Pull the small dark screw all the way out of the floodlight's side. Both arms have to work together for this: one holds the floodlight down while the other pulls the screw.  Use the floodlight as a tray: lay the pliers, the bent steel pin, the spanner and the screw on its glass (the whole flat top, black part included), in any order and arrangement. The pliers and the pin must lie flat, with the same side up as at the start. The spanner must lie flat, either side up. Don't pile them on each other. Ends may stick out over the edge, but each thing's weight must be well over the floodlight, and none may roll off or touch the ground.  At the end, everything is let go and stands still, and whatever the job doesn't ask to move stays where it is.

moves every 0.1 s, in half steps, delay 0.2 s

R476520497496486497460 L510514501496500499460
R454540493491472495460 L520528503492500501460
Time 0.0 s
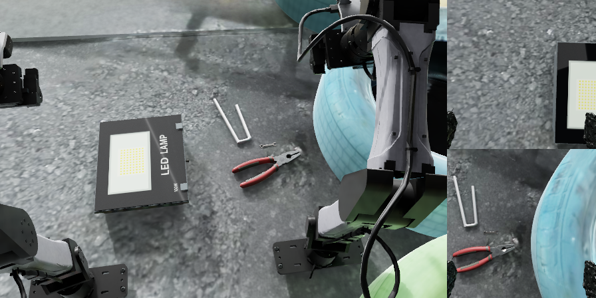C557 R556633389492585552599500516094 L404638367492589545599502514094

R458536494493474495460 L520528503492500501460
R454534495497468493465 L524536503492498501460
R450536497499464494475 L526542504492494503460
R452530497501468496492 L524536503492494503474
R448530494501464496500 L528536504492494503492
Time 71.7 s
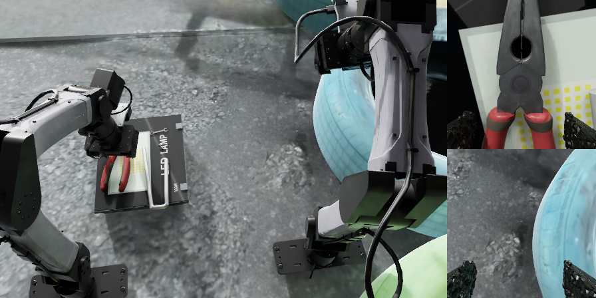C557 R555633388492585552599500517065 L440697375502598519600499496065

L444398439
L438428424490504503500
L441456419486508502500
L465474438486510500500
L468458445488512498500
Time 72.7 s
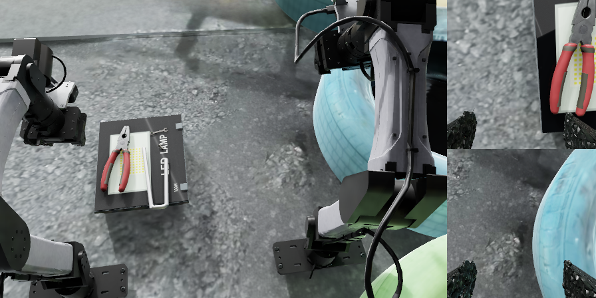C557 R555633388492585552599500517065 L420668364498598520600502502065

L513496478491510495500
L513496484493508495500
L514494490495508495500
L513494492497508495500
L511494494497506495500
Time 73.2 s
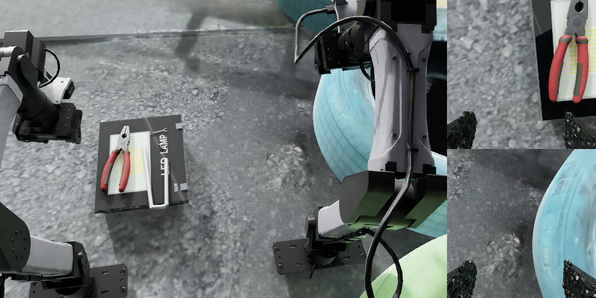C557 R555633388492585552599500517065 L420663362499598519600502499065

L507498497
L504500499
hold
hold
hold
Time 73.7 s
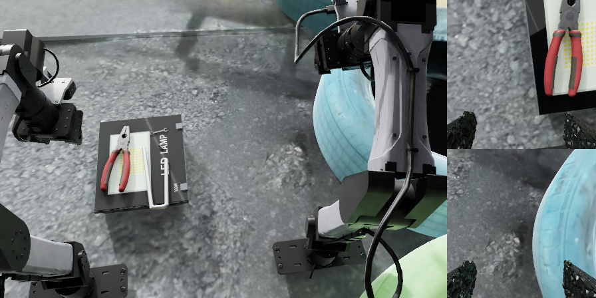C557 R555633388492585552599500517065 L421662361501598518600500496065

hold
hold
hold
hold
hold
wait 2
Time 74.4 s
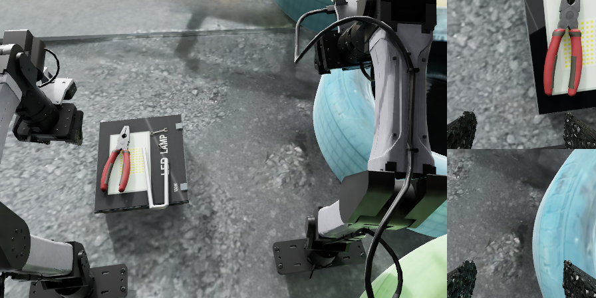C557 R555633388492585552599500517065 L421662361501598517600499496065

hold
hold
hold
hold
hold
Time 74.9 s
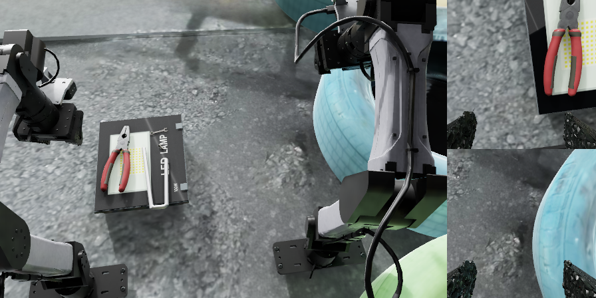C557 R555633388492585552599500517065 L421662361501598517600499496065

hold
hold
hold
hold
hold
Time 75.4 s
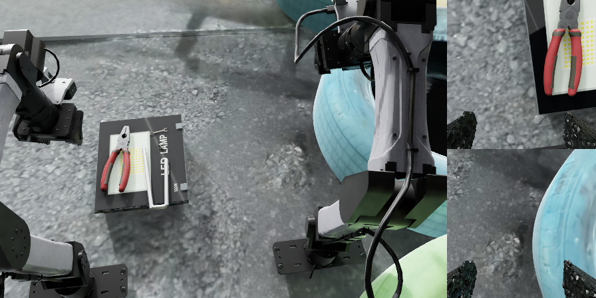C557 R555633388492585552599500517065 L421662361501598517600499496065

done
